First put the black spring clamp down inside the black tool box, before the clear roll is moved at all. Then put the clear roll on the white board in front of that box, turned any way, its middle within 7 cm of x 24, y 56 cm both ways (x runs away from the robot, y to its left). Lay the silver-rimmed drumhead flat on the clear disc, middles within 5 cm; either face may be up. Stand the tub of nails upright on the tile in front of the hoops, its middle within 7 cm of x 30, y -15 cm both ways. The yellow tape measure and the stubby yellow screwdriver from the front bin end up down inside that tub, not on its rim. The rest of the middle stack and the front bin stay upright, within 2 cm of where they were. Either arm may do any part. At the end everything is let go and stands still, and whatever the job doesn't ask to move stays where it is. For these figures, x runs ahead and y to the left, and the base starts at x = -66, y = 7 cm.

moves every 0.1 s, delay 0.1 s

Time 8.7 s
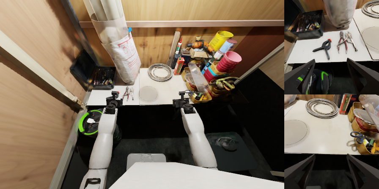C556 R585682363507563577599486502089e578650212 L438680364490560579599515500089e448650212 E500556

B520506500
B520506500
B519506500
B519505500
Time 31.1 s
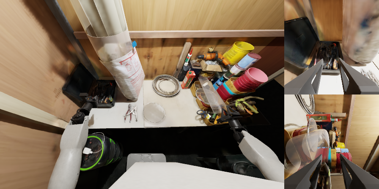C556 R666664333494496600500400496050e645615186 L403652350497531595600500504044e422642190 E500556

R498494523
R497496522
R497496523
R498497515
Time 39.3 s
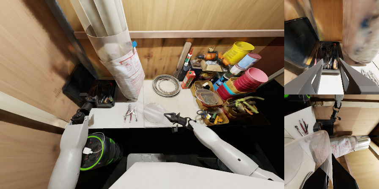C556 R541665318407490535510400498005e635628209 L403652350497531595600500504044e422642190 E500556

R468500501501494501496e492504520
R461502501500493500496e490505525
R473498503501496500496
R476494507502497501496
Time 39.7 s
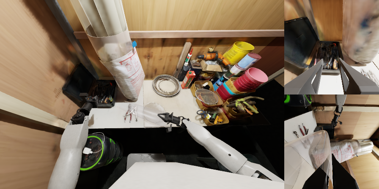C556 R529667317404490528510400499005e631631215 L403652350497531595600500504044e422642190 E500556

R471497505501496501496
R463499503500494501496e487505525
R470499501500496501496e493501522
R472496502
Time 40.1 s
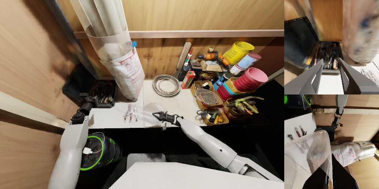C556 R518669317403490522510401499005e626634221 L403652350497531595600500504044e422642190 E500556

R473495509
R464498505
R471497503
R468498499500499500496e486504511
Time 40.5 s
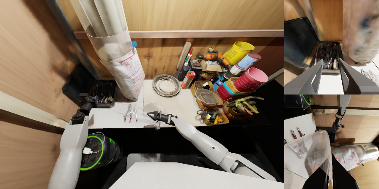C556 R507669319403490522510401498005e620637225 L403652350497531595600500504044e422642190 E500556

R467500502e485504512
R464499505
R475495506
R471496503
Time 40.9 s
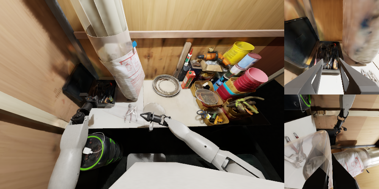C556 R495671318403491521509400498005e613640228 L403652350497531595600500504044e422642190 E500556

R467498501500500500496
R462501502
R470498501
R470496501
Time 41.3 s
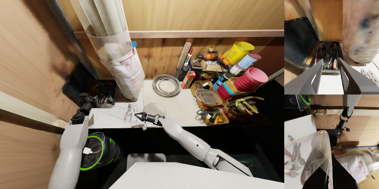C556 R483673319403492522508400499005e605643230 L403652350497531595600500504044e422642190 E500556

R468498503500501500496
R462499504
R471497503
R470496501
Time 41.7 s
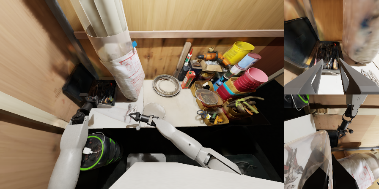C556 R472674319403493523507400499005e596646232 L403652350497531595600500504044e422642190 E500556

R467498502501500500496
R462500504
R470497501
R469495500
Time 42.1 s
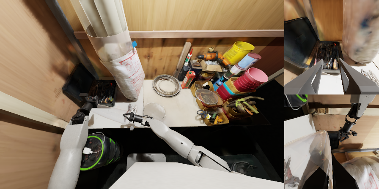C556 R459676319403493523507400499005e586647234 L403652350497531595600500504044e422642190 E500556

R467498502500500500496
R463501504
R471497502
R469496500500500500496
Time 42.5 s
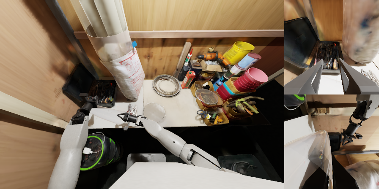C556 R448677319403494523506400499005e576648237 L403652350497531595600500504044e422642190 E500556

R467500502
R463505504
R471500501
R476504500500500500496
